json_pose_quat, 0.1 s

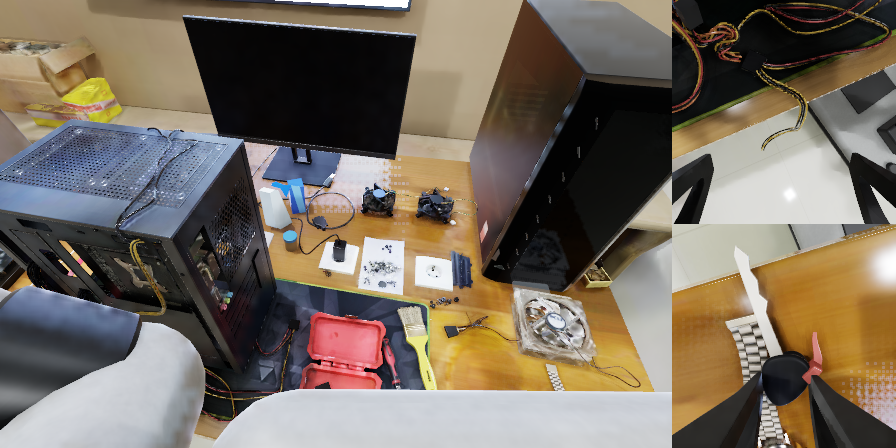R 153 -308 16, 0 -1 -100, 44 90 0, 30. L 183 398 92, 42 -29 -86, -57 -82 0, 88. Base. Camera 64 57 661, 70 0 -72, 1 -100 0
{"right": {"position": [0.153, -0.308, 0.016], "rotation": [0.003, 0.227, 0.974, -0.003], "gripper": 0.030}, "left": {"position": [0.183, 0.398, 0.092], "rotation": [0.077, 0.921, -0.288, 0.250], "gripper": 0.088}, "base": [0.000, 0.000, 0.000]}

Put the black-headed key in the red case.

{"right": {"position": [0.152, -0.307, 0.021], "rotation": [0.003, 0.227, 0.974, -0.002], "gripper": 0.025}, "left": {"rotation": [0.078, 0.921, -0.288, 0.250], "gripper": 0.090}}
